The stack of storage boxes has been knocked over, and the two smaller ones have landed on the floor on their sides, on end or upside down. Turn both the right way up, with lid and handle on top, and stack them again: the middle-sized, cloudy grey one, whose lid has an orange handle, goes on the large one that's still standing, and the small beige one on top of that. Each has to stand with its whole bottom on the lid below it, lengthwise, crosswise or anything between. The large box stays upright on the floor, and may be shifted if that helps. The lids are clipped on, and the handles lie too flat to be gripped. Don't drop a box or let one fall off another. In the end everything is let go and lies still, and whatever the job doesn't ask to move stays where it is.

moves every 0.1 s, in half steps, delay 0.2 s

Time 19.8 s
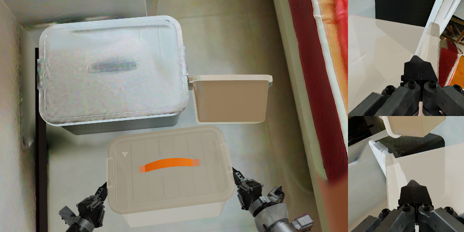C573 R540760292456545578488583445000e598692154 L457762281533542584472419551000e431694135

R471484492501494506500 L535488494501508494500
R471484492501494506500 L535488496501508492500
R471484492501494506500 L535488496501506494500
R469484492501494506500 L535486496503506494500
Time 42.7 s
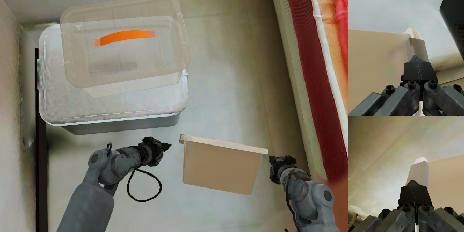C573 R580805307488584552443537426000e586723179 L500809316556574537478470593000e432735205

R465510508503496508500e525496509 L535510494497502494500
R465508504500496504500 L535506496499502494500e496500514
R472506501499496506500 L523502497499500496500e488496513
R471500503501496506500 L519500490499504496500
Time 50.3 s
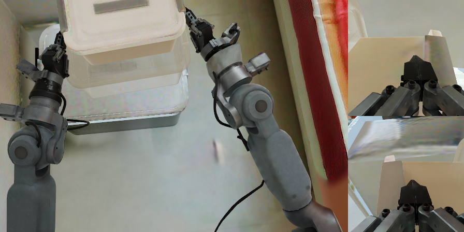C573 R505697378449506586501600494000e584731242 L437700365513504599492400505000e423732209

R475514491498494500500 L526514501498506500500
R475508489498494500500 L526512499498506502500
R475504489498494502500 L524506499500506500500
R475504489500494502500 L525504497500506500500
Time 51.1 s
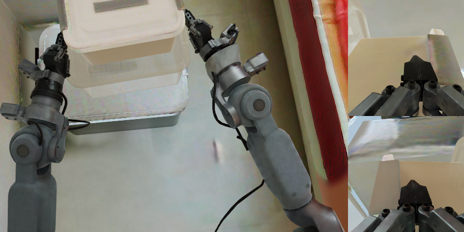C573 R505699379448506585501600493000e585731242 L437702366513505599493400506000e423732209

R477500487500494500500 L525502497500506500500
R495500489498498502500 L503500492500502500500
R515498492498504502500 L483498488500496500500
R539498493498512504540 L466496478500490500540
R559498497497518506540 L453494472500484502540
R558500475497516510540 L465496453500484500540
R552500454497514512540 L484498438502486498540
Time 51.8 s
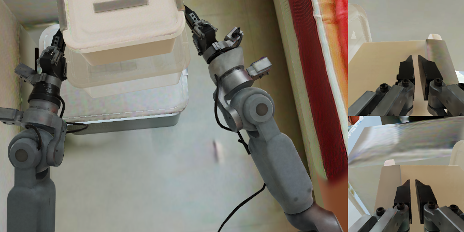C573 R509699378452506588498600492017e586731239 L434702363509505599492400506018e423732205

R533502462497510508540 L494500453502492500540
R521500462499506506540 L497500457502496500540
R519500460499506506534 L495496457502494498532
R517502460499506506521 L497500457502494498519
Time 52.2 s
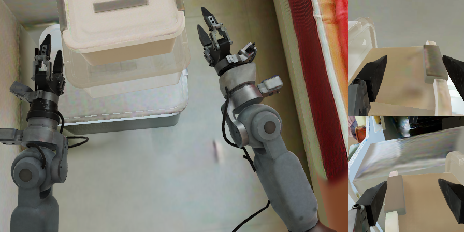C573 R518699371460506591491599490073e587733229 L431702354501504600492400504075e426732196

R512500471500504504510e514496467 L500498468502496498508
R509500475500502504500e513496475 L499500474e492490469
R505500478 L499498478e487488472
R504502480500502502500 L500500480
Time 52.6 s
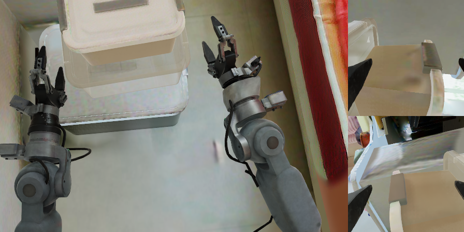C573 R521700364463504593487599490101e588733222 L430702346498503600490401503101e428731188

R506500485 L500500482502500500500
R504500484500502502500 L500498484
R506500487 L500500484
R506500487500502504500 L500498484502498500500
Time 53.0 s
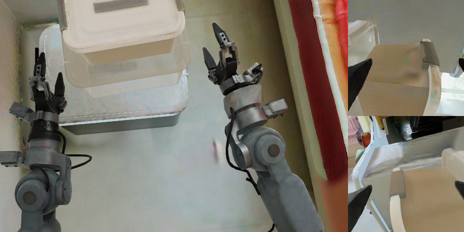C573 R522700360463504593486598490101e589732218 L431703343498503600490400502101e427730184

R505500491 L498498488
R503500494 L499498494e489494493
Le486494498
hold
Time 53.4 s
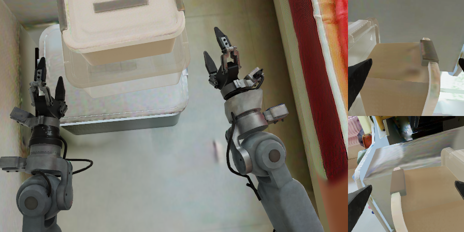C573 R522700358464504593484598490101e589732215 L431703341497502600490400502101e427729181

hold
hold
hold
hold
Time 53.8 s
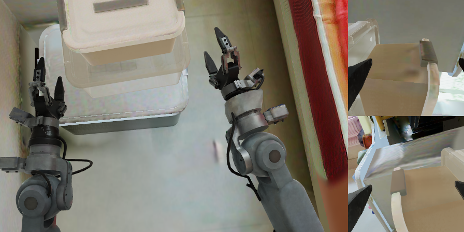C573 R522700358464504593484598490101e589732215 L431702340497502600491400501101e426729181

hold
hold
hold
hold
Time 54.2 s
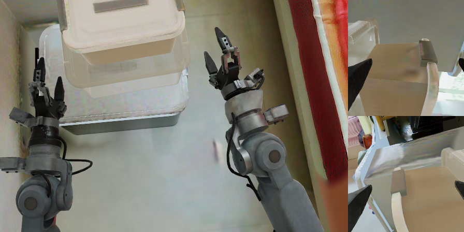C573 R523700358464504593484598490101e589732215 L431702340497502600491400501101e426729181

hold
hold
hold
hold
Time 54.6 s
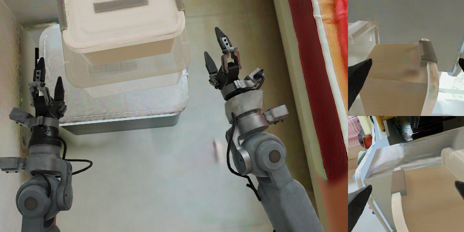C573 R523700358464504593484598490101e589732215 L431702340497502600491400501101e426729181

hold
hold
hold
hold
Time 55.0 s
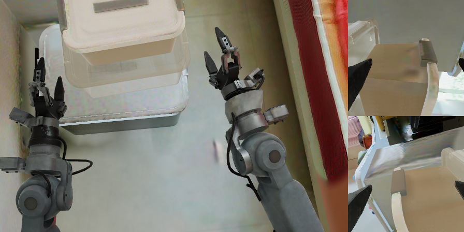C573 R523700358464504593484598490101e589732215 L431702340497502600491400501101e426729181

done
